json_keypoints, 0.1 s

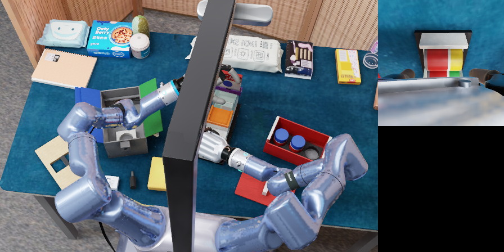R 354 -24 86, 41 -6 -91, 16 99 0, 76, tips -23 59 137, -29 153 136, -29 83 76, -47 87 73, -63 88 64. L 416 -52 327, -60 -80 4, 69 -48 54, 59, tips 33 70 137, 38 148 134, 36 85 76, 53 87 71, 71 91 66. Camera -339 -48 1463, 48 7 -87, 15 -99 0
{"right": {"points": [304.5, -16.3, 195.2, 346.5, -71.1, 86.0, 361.3, 23.3, 86.1], "thumb": [-23.0, 59.2, 137.3], "index": [-29.2, 152.7, 136.3], "middle": [-29.3, 83.4, 76.4], "ring": [-47.2, 86.7, 73.1], "little": [-63.5, 88.0, 64.3]}, "left": {"points": [487.6, 44.2, 321.5, 443.2, -71.1, 347.9, 389.0, -33.1, 305.4], "thumb": [33.2, 70.3, 136.8], "index": [38.2, 147.5, 134.2], "middle": [35.8, 84.6, 76.3], "ring": [53.0, 86.9, 71.3], "little": [70.5, 91.0, 65.7]}}

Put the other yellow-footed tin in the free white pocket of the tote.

{"right": {"points": [309.5, -13.9, 173.7, 352.2, -71.8, 64.9, 367.6, 29.1, 65.2], "thumb": [-23.0, 59.3, 137.3], "index": [-29.2, 152.5, 136.3], "middle": [-29.3, 83.4, 76.3], "ring": [-47.1, 86.7, 73.0]}, "left": {"points": [487.7, 44.2, 321.4, 445.5, -72.6, 349.5, 386.9, -31.5, 303.7], "thumb": [33.2, 70.9, 136.7], "index": [38.2, 146.9, 134.2]}}
